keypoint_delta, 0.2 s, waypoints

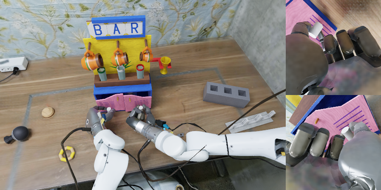R -8 719 445, 4 0 100, 98 -17 -4, 11, tips -48 -150 232, -47 -169 232, -22 -139 139, -2 -145 133, 13 -153 127. L -149 723 429, 44 67 60, -90 34 28, 17, tips -49 157 216, -51 185 217, -21 150 135, -3 156 125, 14 163 110. Camera 793, 0 82 58, 100 0 0

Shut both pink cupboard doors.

R499500502505499499496501500t500500500i500500500r500500500 L500500501504498499492502503t500499500i500501500r500500500l500500500
